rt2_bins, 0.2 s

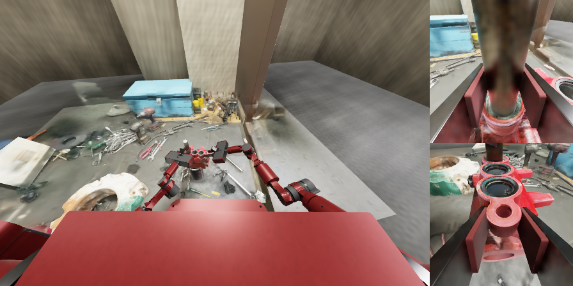R 605 64 343, 19 86 -47, 98 -21 0, 28. L 616 205 385, 93 -24 -26, -25 -97 0, 29. Base. Camera 94 0 1046, 66 1 -75, 1 -100 -1

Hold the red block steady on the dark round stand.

0 128 128 128 128 128 128 205 128 128 128 127 128 128 255 128 128 128
